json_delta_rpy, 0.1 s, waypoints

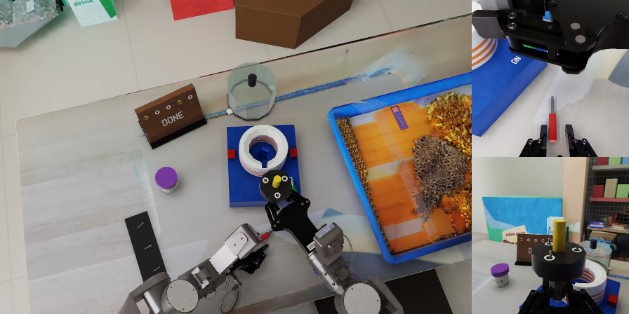R 374 -121 145, 95 31 0, 31 -95 0, 20. L 305 -74 25, 27 -76 -59, -94 -34 1, 24. Camera 160 26 985, 34 -11 -93, -31 -95 0

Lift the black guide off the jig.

{"right": {"position": {"x": 0.9, "y": 0.4, "z": -0.2}, "rotation": {"roll": -0.1, "pitch": 0.0, "yaw": -0.2}, "grip": 0.00}, "left": {"position": {"x": 15.7, "y": 15.9, "z": 90.0}, "rotation": {"roll": -0.3, "pitch": -0.4, "yaw": 0.0}, "grip": 0.42}}
